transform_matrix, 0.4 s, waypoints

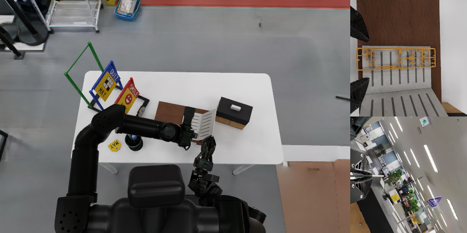R 383 -240 184, 94 -27 18, -16 -87 -47, 3. L 419 -115 128, 34 -7 -94, -20 -98 0, 64. Camera 35 -48 1315, 37 -1 -93, 2 -100 2
right matrix: -0.287 -0.162 0.944 0.383 -0.410 -0.870 -0.275 -0.240 0.865 -0.466 0.183 0.184; gripper: 0.003
left matrix: 0.921 -0.195 0.338 0.419 -0.183 -0.981 -0.068 -0.115 0.344 0.000 -0.939 0.128; gripper: 0.064

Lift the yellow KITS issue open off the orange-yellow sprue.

right matrix: -0.288 -0.162 0.944 0.383 -0.411 -0.869 -0.275 -0.240 0.865 -0.467 0.184 0.184; gripper: 0.000
left matrix: 0.923 -0.185 0.336 0.431 -0.176 -0.983 -0.057 -0.118 0.341 -0.006 -0.940 0.084
